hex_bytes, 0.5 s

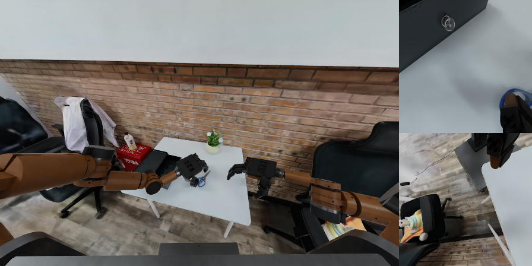R 272 603 339, -4 95 -31, 33 -28 -90, 131, tips -94 -52 164, -166 -192 133, -142 -214 126, -37 -90 44, -19 -109 34. L -4 695 481, 9 99 11, 33 -13 94, 76, tips -95 72 150, -122 149 154, -97 167 151, -37 90 42, -19 109 35. Base. Camera 716, 0 57 82, 100 0 0

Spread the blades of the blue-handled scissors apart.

67D7A785978582283920780080080080080080080080080080080080080080080080080080080080080080E8008008008008008008008008008008008008008008007FD7FF7FB
